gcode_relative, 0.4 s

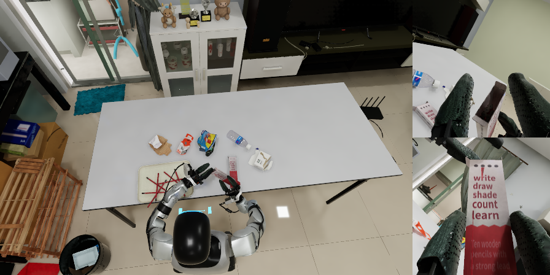R 315 -117 146, 64 56 52, 8 -73 68, 42. L 345 -38 228, 52 -83 22, -79 -37 49, 34. Camera -101 -13 1185, 54 -2 -84, -3 -100 0

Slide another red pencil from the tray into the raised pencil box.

T1 G91 G1 X0.0 Y0.0 Z0.0 A0.0 B0.0 C0.0 S0.0
T2 G91 G1 X-0.6 Y1.5 Z0.0 A0.2 B0.0 C-0.1 S34.0
